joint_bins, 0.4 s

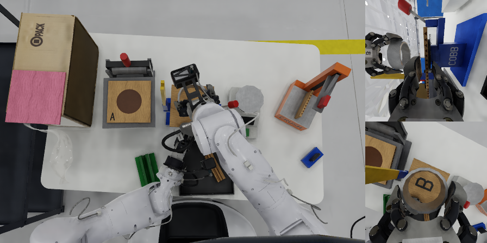R joints -40 -92 54 -87 -82 18 74, 502 5 200, 54 19 -82, 32 -95 -1, 102. L joints 37 -69 6 -67 147 39 -49, 429 12 116, 91 -42 -1, -1 0 -100, 23. Camera 300 40 983, 17 0 -99, -3 -100 0

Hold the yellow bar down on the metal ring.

120 127 127 153 132 125 95 136 135 157 130 91 131 136 122 54
